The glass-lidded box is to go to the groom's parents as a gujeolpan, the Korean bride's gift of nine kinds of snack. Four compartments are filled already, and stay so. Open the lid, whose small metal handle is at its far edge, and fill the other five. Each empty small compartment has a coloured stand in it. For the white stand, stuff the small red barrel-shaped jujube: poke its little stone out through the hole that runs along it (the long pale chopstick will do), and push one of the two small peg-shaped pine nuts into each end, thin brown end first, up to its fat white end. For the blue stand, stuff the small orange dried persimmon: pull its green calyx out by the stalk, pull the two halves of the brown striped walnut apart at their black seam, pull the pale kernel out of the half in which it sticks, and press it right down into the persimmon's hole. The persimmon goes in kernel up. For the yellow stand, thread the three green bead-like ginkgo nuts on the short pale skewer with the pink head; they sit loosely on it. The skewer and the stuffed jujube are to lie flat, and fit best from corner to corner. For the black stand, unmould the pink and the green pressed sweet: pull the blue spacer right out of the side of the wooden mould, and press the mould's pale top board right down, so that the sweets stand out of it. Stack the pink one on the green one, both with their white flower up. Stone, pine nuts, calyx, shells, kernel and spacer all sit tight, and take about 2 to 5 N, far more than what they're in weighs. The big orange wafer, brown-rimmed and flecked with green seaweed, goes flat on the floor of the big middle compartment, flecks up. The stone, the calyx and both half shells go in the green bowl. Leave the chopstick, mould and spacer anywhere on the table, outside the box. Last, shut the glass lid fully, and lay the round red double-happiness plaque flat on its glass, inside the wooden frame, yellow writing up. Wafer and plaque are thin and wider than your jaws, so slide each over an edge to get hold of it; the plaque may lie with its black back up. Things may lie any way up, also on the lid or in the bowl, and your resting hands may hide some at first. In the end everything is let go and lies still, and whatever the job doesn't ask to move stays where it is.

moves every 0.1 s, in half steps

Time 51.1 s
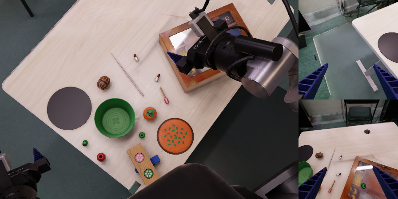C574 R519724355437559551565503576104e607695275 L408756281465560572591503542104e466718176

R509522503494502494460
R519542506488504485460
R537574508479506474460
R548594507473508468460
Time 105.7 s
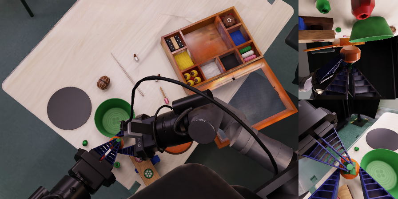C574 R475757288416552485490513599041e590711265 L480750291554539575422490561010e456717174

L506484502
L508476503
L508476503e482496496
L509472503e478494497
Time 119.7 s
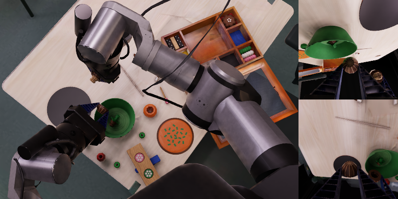C574 R463747336484599506575516436034e533682304 L467755315535571561425482564034e439710205

R513496500496492501490e515490513 L554550469482496479490
R511496497496492501490e515490513 L523560487492500491490
R513498500498492499490 L501552496
R509496497498492499490 L505538497
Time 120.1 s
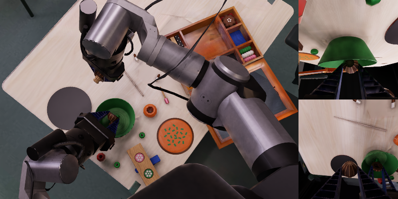C574 R466747335484599502579514440034e535680306 L474765311540572556423494563034e443712204

R509496499498494499490 L503522497498500499514
R507498498498494499490 L503510497498500499510
R504498499 L504500501500500500508
L504500501e491496501
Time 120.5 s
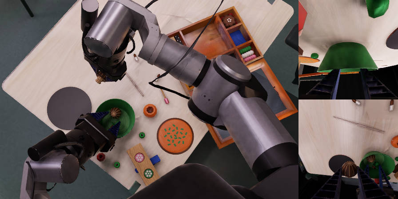C574 R467746335484599501581513442034e536680306 L474768310540573555423495563044e443712204

L504500501e491496501
hold
hold
hold
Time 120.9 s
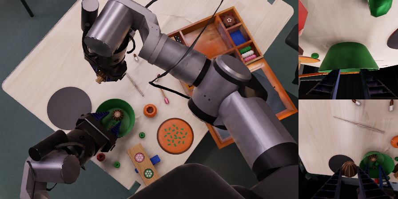C574 R467746335484599501581513442034e536680306 L474768311540573555423494563044e442712204

L502476501
L502456501
L482438515512504508486
L461434527522506516486
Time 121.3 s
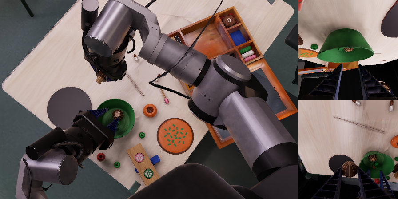C574 R467746335484599501581513442034e536680306 L473759312539572558424489564035e440711204

L439432543533510528491
L428434552541512535500
L432442551537510533500
L446452543530506531500
